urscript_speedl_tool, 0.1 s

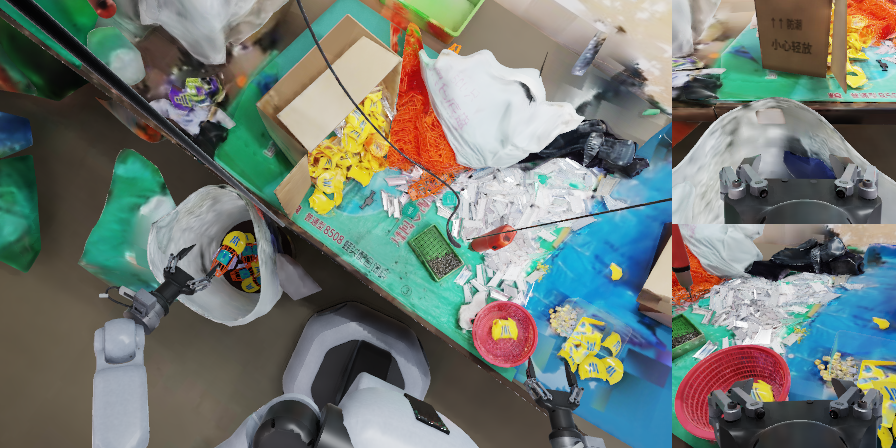R 527 1122 -226, 11 60 79, 99 3 -16, 90. L -336 1154 39, 45 61 65, 82 0 -57, 80. Camera 1256, 0 99 10, 100 0 0

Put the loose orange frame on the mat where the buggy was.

speedl(in_tool([0.000, 0.000, 0.000, 0.00, 0.00, 0.00]), a=5) # right
rq_move(0) # right
speedl(in_tool([0.081, 0.093, 0.006, -0.08, 0.00, 0.06]), a=5) # left
rq_move(28) # left
